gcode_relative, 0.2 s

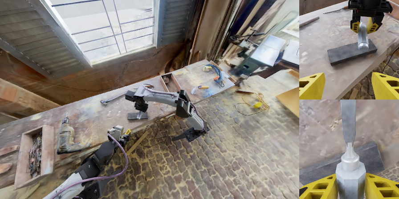R 333 -102 78, 1 3 -100, -72 -70 -3, 29. L 226 62 158, 65 -61 -45, -67 -74 3, 56. Camera 62 -41 724, 45 -22 -87, -44 -90 0

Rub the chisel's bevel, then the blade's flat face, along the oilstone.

T1 G91 G1 X0.0 Y3.3 Z-2.0 A-0.1 B-0.2 C0.0 S0.0
T2 G91 G1 X-1.1 Y-20.3 Z-9.8 A-0.5 B-1.4 C-1.9 S54.8
